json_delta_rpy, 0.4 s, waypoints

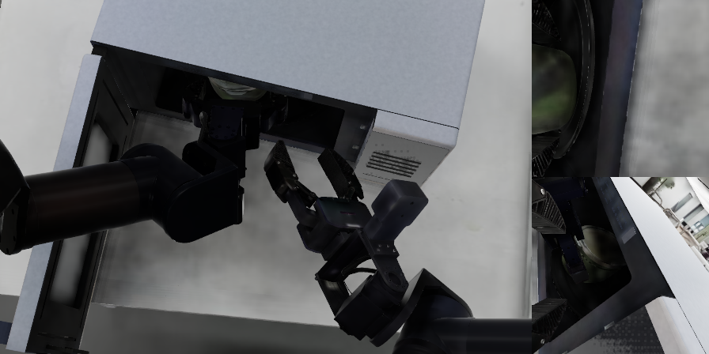R 437 14 178, 83 39 -39, 11 -81 -57, 73. L 560 116 82, 72 2 -69, -3 100 0, 98. Camera 141 35 1174, 25 2 -97, 9 -100 0

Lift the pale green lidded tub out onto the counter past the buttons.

{"right": {"position": {"x": -0.2, "y": 0.2, "z": 0.0}, "rotation": {"roll": 0.0, "pitch": 0.0, "yaw": 0.1}, "grip": 0.73}, "left": {"position": {"x": 6.0, "y": 0.4, "z": -5.4}, "rotation": {"roll": -0.1, "pitch": 0.4, "yaw": 0.0}, "grip": 0.70}}
